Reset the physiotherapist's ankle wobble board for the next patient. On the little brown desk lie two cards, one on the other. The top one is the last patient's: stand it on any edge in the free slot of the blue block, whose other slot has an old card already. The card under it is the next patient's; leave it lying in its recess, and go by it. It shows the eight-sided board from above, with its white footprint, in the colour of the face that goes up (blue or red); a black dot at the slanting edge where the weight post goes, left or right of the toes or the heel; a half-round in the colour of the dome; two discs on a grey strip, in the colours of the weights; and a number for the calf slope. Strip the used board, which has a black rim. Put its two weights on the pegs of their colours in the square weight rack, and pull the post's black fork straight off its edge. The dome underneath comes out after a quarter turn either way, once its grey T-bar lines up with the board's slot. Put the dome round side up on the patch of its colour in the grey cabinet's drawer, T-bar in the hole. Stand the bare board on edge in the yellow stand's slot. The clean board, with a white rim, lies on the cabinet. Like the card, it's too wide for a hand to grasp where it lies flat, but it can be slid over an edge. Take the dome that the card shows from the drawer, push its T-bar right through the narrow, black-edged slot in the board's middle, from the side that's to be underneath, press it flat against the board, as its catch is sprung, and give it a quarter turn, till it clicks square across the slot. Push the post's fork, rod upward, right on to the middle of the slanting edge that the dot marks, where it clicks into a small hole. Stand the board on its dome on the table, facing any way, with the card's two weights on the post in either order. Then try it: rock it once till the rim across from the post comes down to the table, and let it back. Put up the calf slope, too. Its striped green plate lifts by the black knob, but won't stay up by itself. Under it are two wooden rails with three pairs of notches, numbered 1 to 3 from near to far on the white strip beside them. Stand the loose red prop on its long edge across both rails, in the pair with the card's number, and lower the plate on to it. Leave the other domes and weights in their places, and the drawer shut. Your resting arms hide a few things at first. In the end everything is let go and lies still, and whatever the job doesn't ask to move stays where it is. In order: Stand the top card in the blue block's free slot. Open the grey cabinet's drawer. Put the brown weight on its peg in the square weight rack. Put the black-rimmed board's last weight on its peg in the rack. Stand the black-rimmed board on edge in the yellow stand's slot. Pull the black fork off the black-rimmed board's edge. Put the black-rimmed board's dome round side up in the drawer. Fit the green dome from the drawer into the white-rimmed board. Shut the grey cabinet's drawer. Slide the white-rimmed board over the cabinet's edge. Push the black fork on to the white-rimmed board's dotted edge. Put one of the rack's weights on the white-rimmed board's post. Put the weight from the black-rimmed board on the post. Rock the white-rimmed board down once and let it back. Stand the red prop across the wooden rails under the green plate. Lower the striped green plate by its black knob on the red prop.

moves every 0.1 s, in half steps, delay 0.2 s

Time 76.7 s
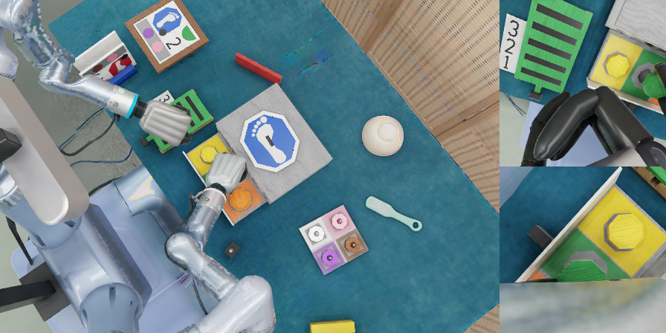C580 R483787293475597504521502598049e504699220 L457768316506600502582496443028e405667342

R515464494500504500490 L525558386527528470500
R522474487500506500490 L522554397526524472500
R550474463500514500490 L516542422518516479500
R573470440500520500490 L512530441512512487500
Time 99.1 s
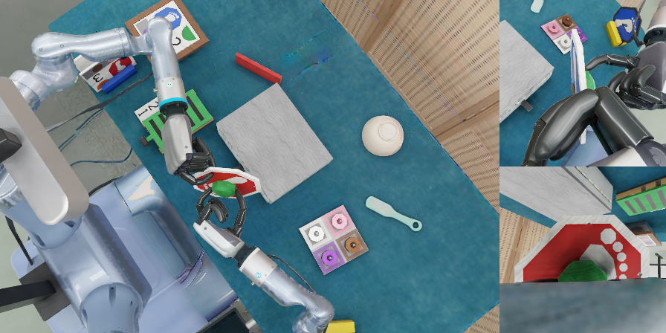C580 R486735276514550585401512509049e512679188 L482724285556572458477464409006e404704339

R498500499500500500514
R498502496500500500505
R500500493
R500500490
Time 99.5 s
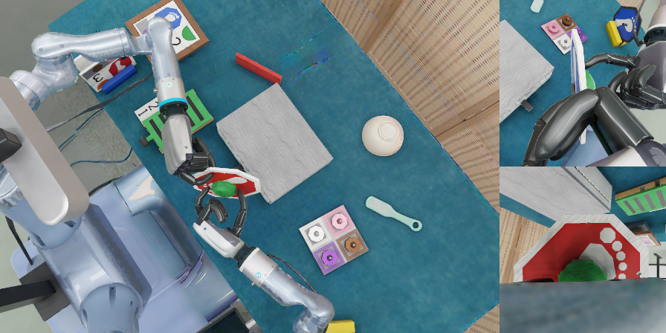C580 R486735276513550585401512508061e512679188 L482724285555572458477465409006e404704339

R500498493
R501500496
hold
hold
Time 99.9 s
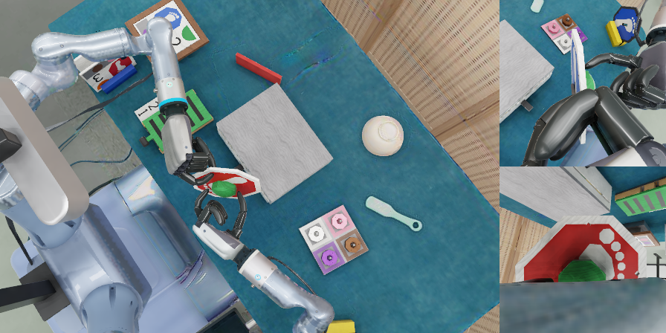C580 R486735275513550585401512508062e512678187 L482724285556572458477465409006e404704339

R498494473
R493488450
R493492452497500500490
R496498465496500502490
R500510480491502506495 L491508516511482498497
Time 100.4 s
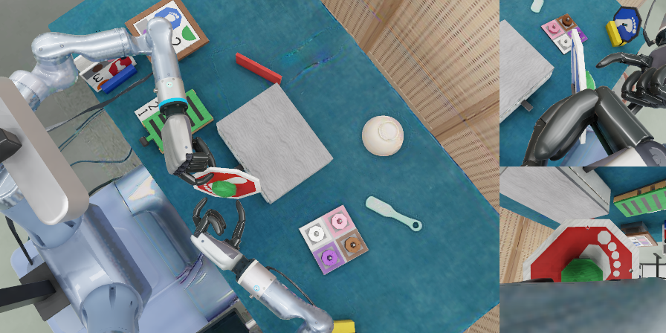C580 R485734269513550585401512508062e512676183 L482724285556572458477465409006e403704340

R502522487484502511500 L483516530523466500497
R508546489468504519500e504500528 L472526554535448504497
R512566487455508524500e507504540 L470530563542438504497
R516590482440512530500 L464532571543436502497
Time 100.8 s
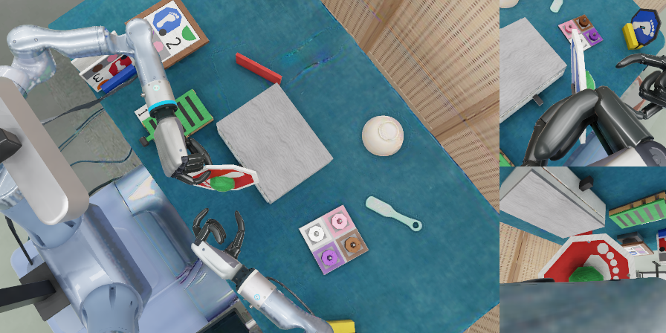C580 R485737265511560579401507509057e511675183 L479726288561575475491475404006e389702343

R520604480432518534500 L464532575542436504497
R522610481430522533500 L462528587532442507497
R520612480430524530500 L460524593524452508497
R522612481429530524500 L470518580512466507497
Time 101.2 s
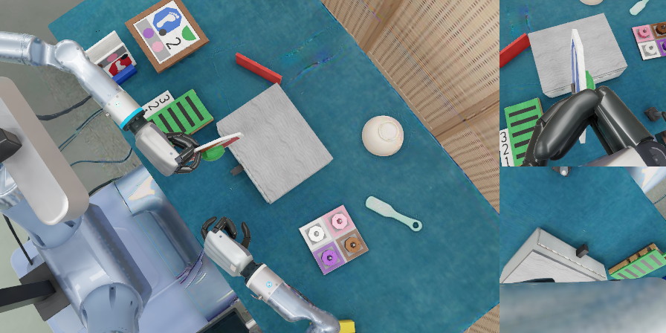C580 R489756260499590544403489522057e512678191 L472732301559577523534502406006e361692342

R522612481430532523500 L475512556505480506497
R520606483434534521500 L487506530500490503497
R519602484438534516500 L496500509
R516578489454528508500
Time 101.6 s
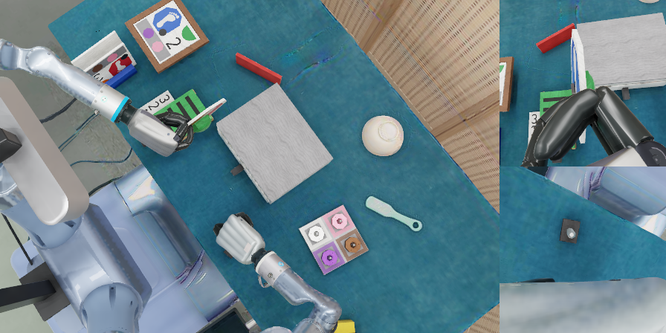C580 R493778255483598495414488550057e512686201 L467735315548578541553511416006e351686338

R512556494469518504500
R507528498486510502500
R503510502
hold
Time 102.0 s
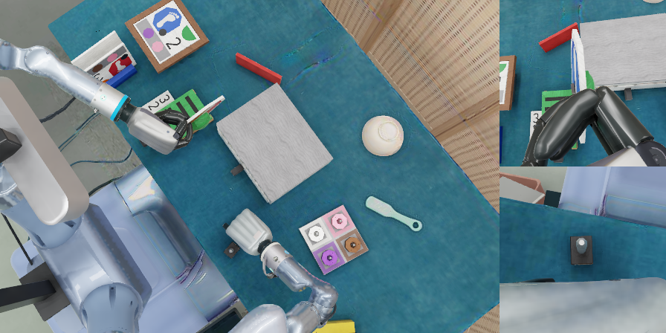C580 R495792253472591470426500567056e510693207 L467735316548578541553511416006e350685338

hold
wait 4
R490512490
R481524478
R477530470
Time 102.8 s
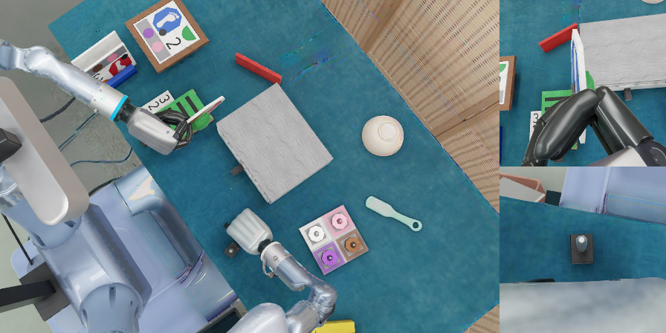C580 R495794253473591470426500567056e510694207 L467735316548578541553511416006e350685338

R476530472
R478528473
R479526474
R488516483497498500460
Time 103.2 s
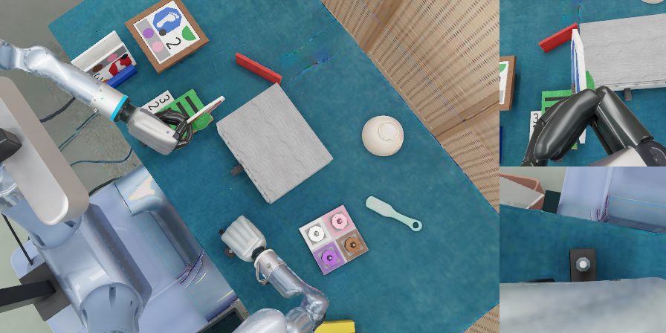C580 R492799248473592470426500567056e510696205 L467735316548578541553511416006e350685338

R493506492497498500460
R498500499499500502483
R498500499499500502487
R498500499500500500487
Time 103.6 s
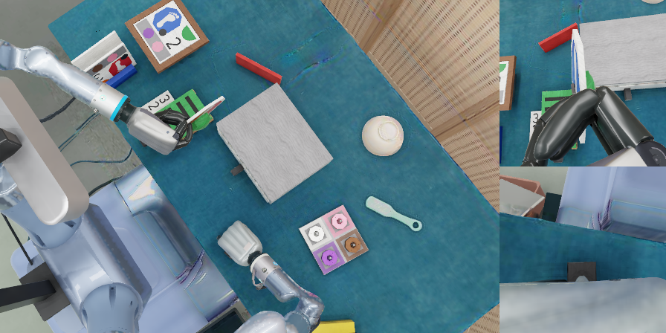C580 R490801246473591469426501567027e509698204 L467735316548578541553511416006e350685338

R498502499500500500487
hold
hold
hold
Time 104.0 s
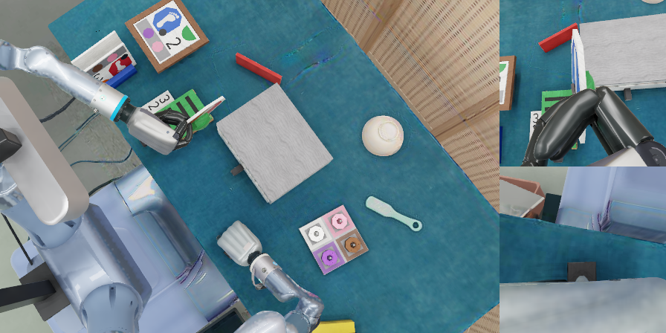C580 R490801246473591469426501567027e509698204 L467735316548578541553511416006e351685338

hold
R498478499 L521516486517508498497
R500456500 L540532470532514494497
R509456504500502497490 L564552445549524492497
R514468508500504497490 L581564436560528490497
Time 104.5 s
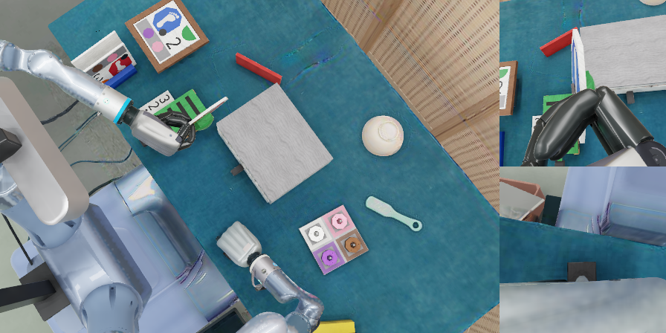C580 R489799245472591469426501567027e510696203 L469737314550574546551517416006e356685340

R527480510497512498490 L586564429566532489497
R538484513494520498490 L586562435567532490497
R566480519491534496490 L571554436558524499497
R586474525488546496490 L552546434549518504497
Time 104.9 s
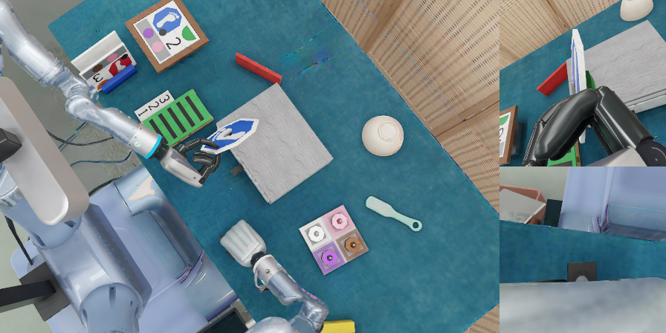C580 R493793246471590468430503572027e511688203 L485750302564547560537549421006e391679345

R612466531489560494490 L533542420548510519497
R622462534491566496490 L522542407550502530497
R621456536497568500490 L518540396554504538497e629414232
R570470523503538500490 L512526424540504527497e564436288
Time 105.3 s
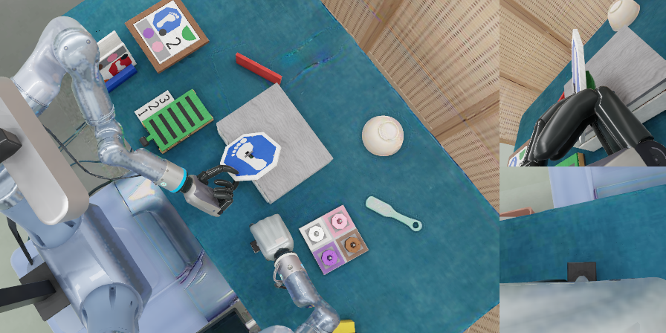C580 R511788250460588473461511592027e512682200 L494759288568530567525577441006e429670324

R566468522504536501490 L507528430540504530497e513448270
R542480514503526502490 L507524438531502526497
R553470520507526500490 L513524412530502530497
R552464521512532507490 L516532402538506539497
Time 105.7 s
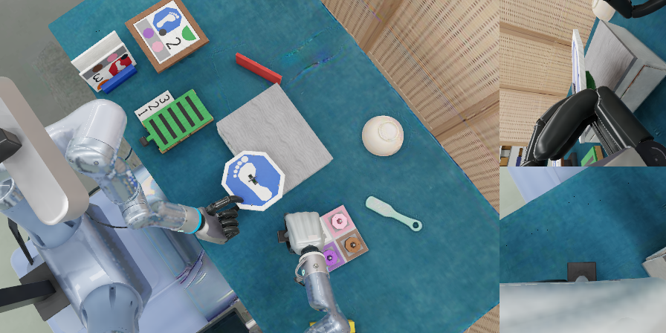C580 R526782255453587487492510599027e512677198 L497766274563523574505594466006e442659280

R550466520512528504490 L533514390535510534497e375634274
R532478511506516502490 L537496388540520533497e418634369
R510486510504510501490 L505494444541518526497e457592438
R504486511504508501490 L494492488532512514497e482546477
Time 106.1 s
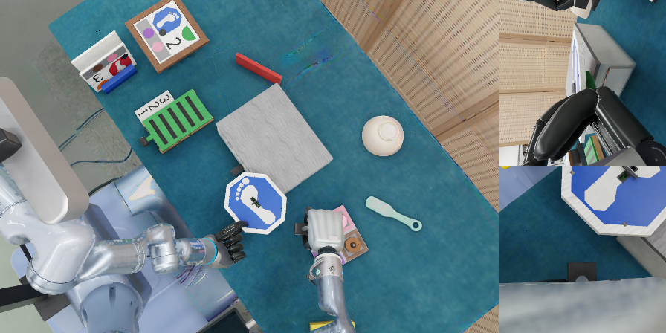C580 R535776259449586502510504599027e512676195 L500773259557528577488596474006e430666242

R483488510503506502490 L498496506514506505497
R472492507 L502498504
R478494506 L502498501
R493496502
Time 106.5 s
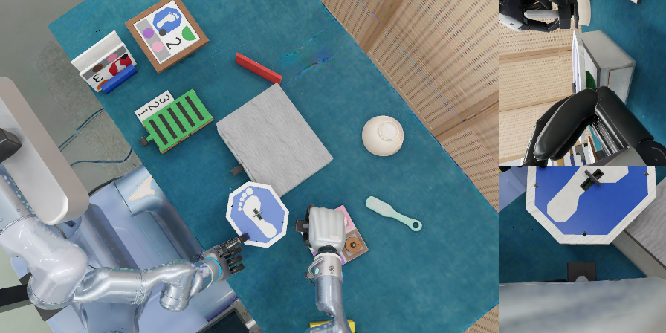C580 R534774260449586506514502599027e512674194 L499772255560522577478597490006e426676235

hold
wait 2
R496502505499500502490
R492504507
R487504508497498500490
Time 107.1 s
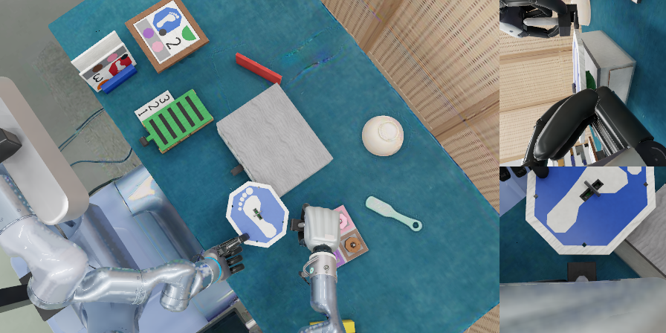C580 R532773261448585507515502599027e512673193 L499772255560521577478597490006e426676235

R484500505
R491496506
R492496504
R488496506
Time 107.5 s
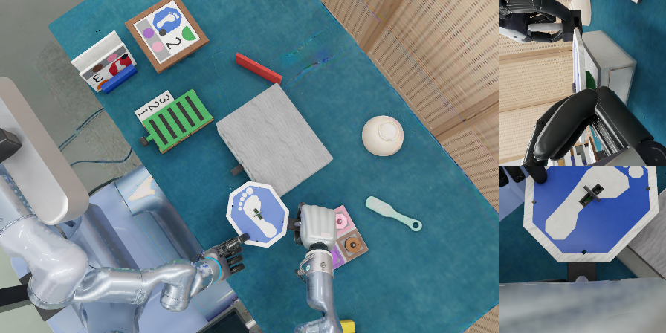C580 R530774261447585505515503599027e512672194 L499772255560521577478597490006e426676235

R488496506
R496498502
hold
hold
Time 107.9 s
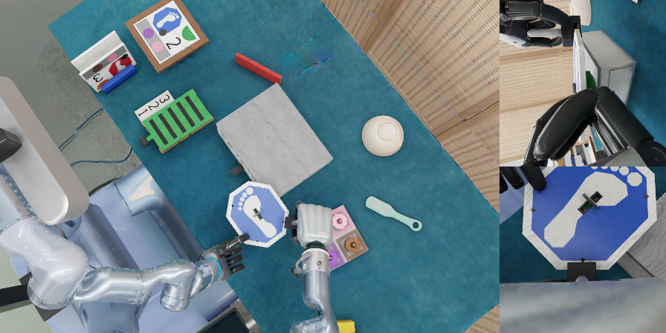C580 R528774262447585505515503599027e512671193 L499772255560521577478597490006e426676235

hold
R499500502500502500490
R499500502500504500490
R493498502
R490498503
R485498504
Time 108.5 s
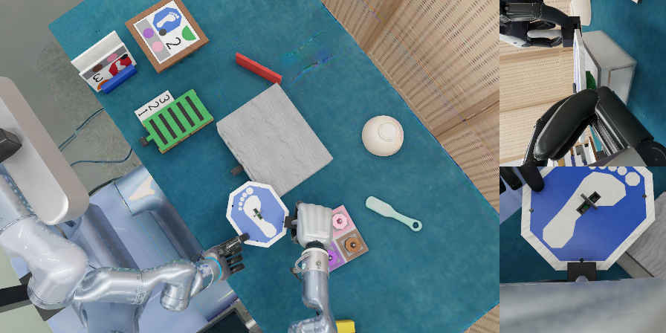C580 R528774262448585506516503599027e512671193 L499772255560521577478597490006e426676235

R482496504
R475496506500498503490
R471496508
R476494509
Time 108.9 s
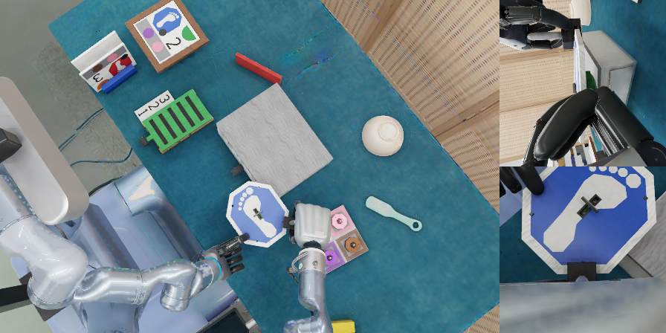C580 R526773262448585505516504599027e512670192 L499772255560521577478597490006e426676235

R473494510
R474494508502496504490
R480496507
R485496506
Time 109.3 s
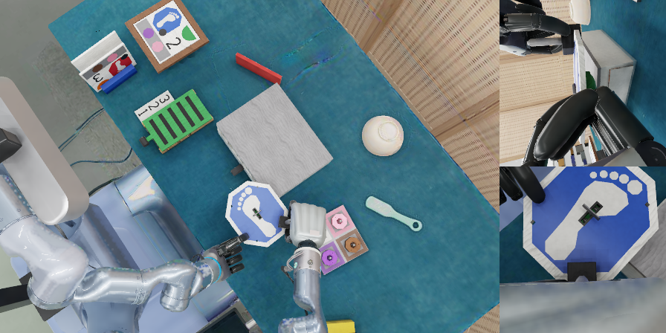C580 R524773262448585505516504599027e512669191 L499772255559522577477597490006e426676235

R492498507
R498500506502500501490
R504500505
R502500504
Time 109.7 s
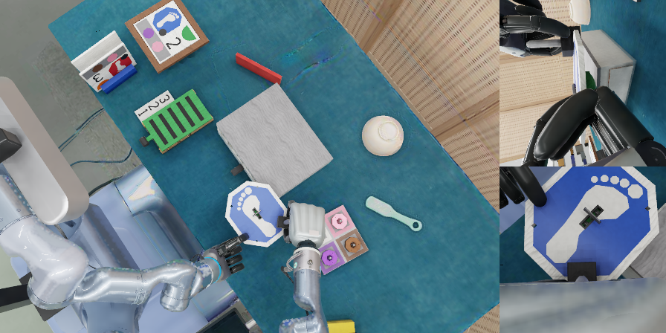C580 R524773262447585505515504599027e512669191 L499772255559522577477597490006e426676235

hold
R498500503
R498500503
hold
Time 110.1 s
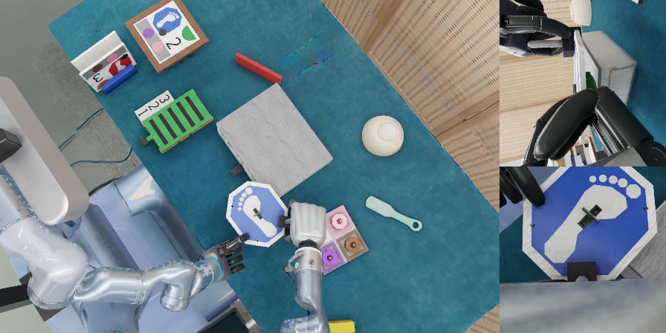C580 R524773262447585505516503599027e512670191 L500772255560521577478597490006e426676235

hold
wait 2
R504500501500496500490
R512500501502494501490
R514500501
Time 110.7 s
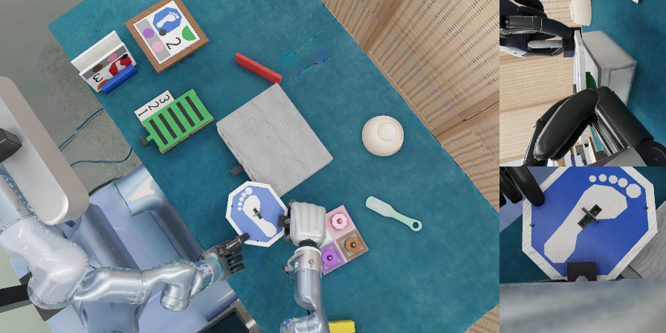C580 R524773263447585505515504599027e512670192 L500772255560521577478597490006e426676235

R516500499
R512500497
R510500497
R491498498
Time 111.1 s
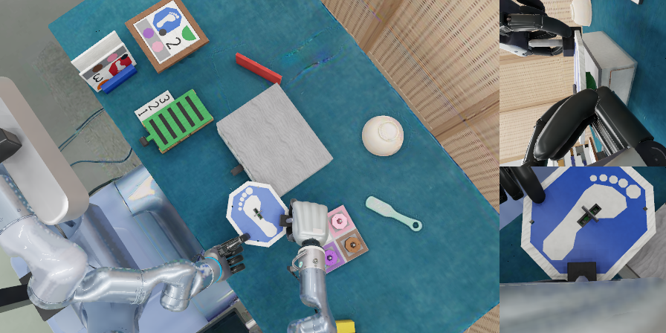C580 R525773263446584504512503599027e512671193 L500772255560521577478597490006e426676235

R474496501
R474494501
R479496502
R494498501 L504498501
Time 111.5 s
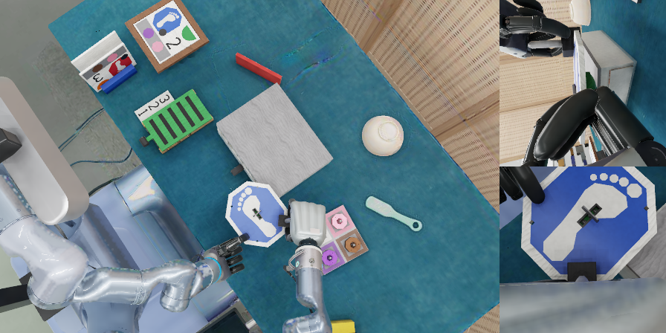C580 R524773263448585504513503599027e512670193 L499772255560522577477597490006e426676235

R503500500 L504498501
L504498501
L504498501
L504498501
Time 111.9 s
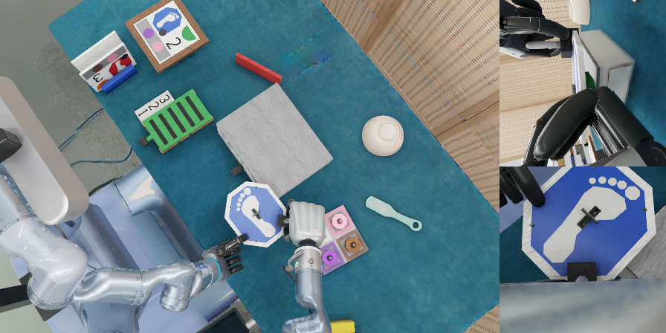C580 R523773263447584505513503599027e512670192 L499772255559522577477597490006e426676235

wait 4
R507502500500498500490
R513502502500496500490
R516502502
R517502498
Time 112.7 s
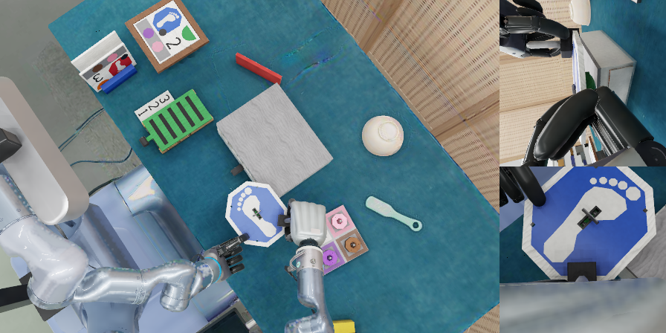C580 R524773263446584504512503599027e512670193 L499772255560521577478597490006e426676235

R514502498 L497502498
R511502498 L497502498
R494498501 L496502499
R478494503
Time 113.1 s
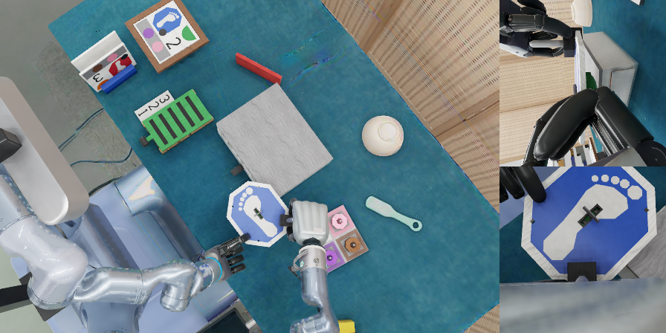C580 R525773263446584503510503599027e512671194 L500772255560521577478597491006e426676235

R478494503
R480494503
R495496504 L504498501
R503498502 L504498501
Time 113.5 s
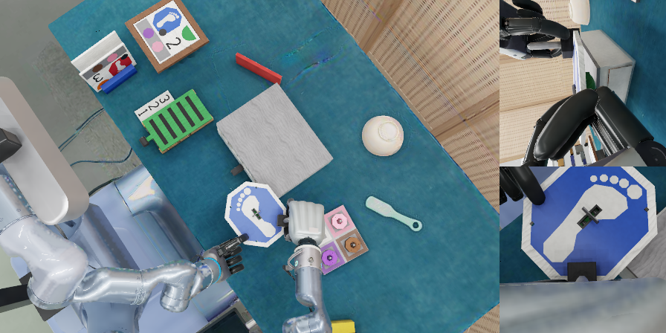C580 R523773263448585503511504599027e512670193 L499772255559522577477597490006e426676235

R503500502 L506498502
R503500502 L504498501
L504498501
hold
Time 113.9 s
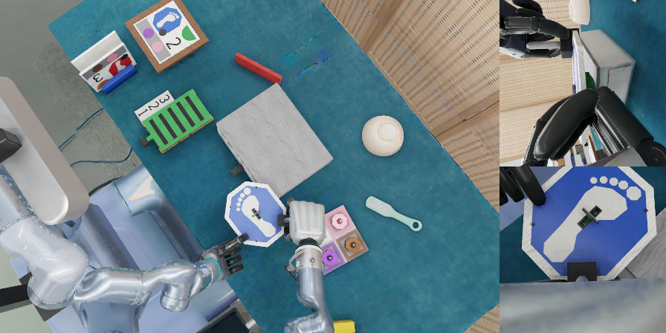C580 R524773263447584504511503599027e512670193 L499772255559522577477597490006e426676235

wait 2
L502500501501500498525
L500500500501500498525
L500500500500500500516
L494504501499500502505
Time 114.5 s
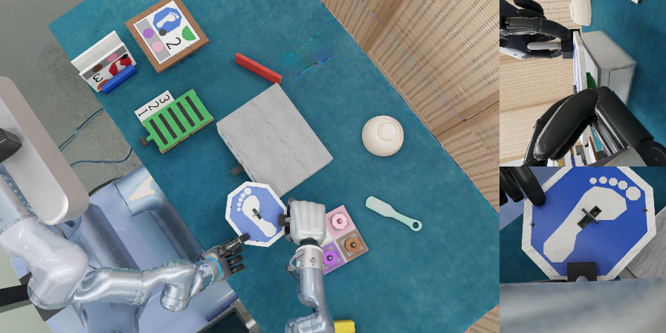C580 R524773263447585504511503599027e512670193 L500772255560521577478597491014e426676235

L494504501
L496502499
hold
R508500503 L492500494
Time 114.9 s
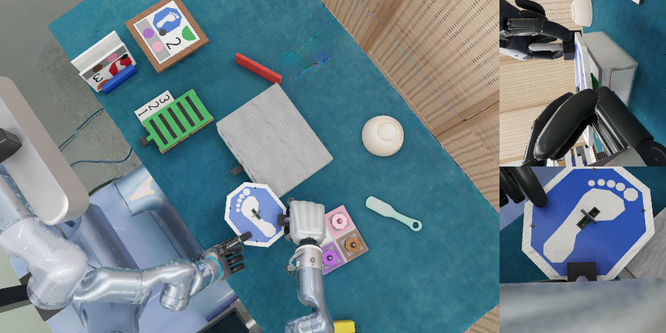C580 R524773263447585503511503599027e512670193 L500772255560521577478597491020e425676235

R514502505 L484498491
R518504509 L481496488
R518504509 L483496490e499480502
R517504508 L484494491e504478505
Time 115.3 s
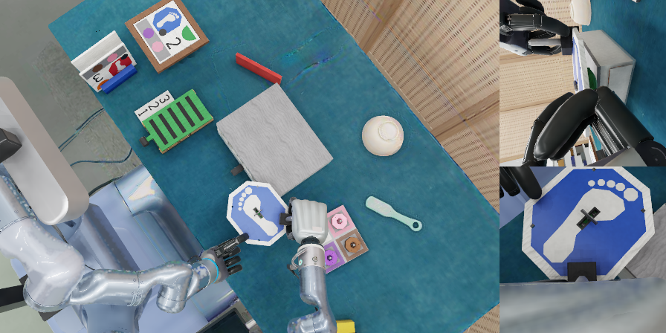C580 R525773264446584504511503599027e512671194 L498772254560521577478597490020e424675234

R515508506 L487492490
R515510506 L487490490
R515508506 L486490489
R509504504 L493494492
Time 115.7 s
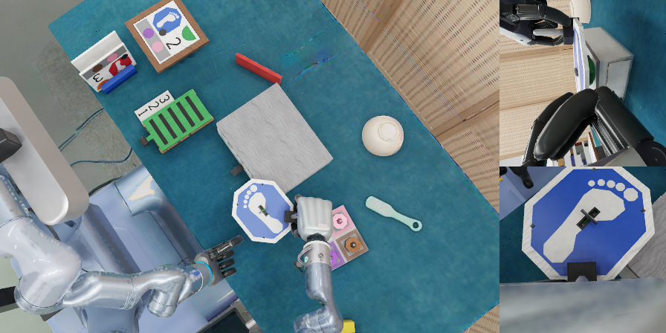C580 R528774266446584504511503599027e512673197 L494771252560521577478597490020e424671234

R503502502
hold
hold
hold
